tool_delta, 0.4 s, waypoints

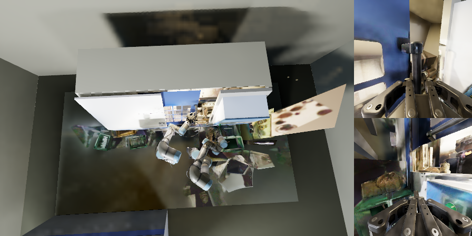R 510 1802 102, -2 89 46, -4 -46 89, 0. L 245 1674 337, 60 27 75, 80 -22 -56, 28. Camera 2226, 0 99 16, 100 0 0

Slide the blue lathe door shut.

R465534479496500500500 L500577564500500500499
